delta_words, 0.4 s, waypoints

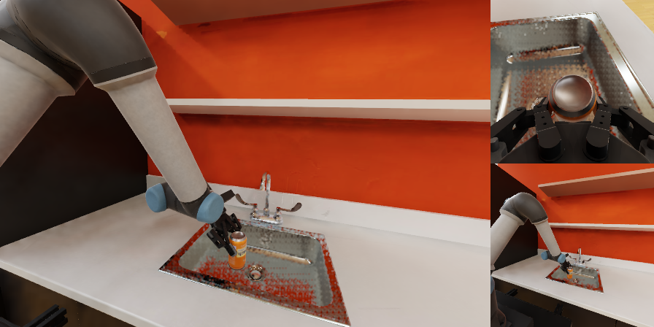R -8 354 511, 64 70 -31, -44 0 -90, 53. Camera 385, 1 17 99, 100 -5 0

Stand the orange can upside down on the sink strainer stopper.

R left 1 down 33 tipaway 0 close 40
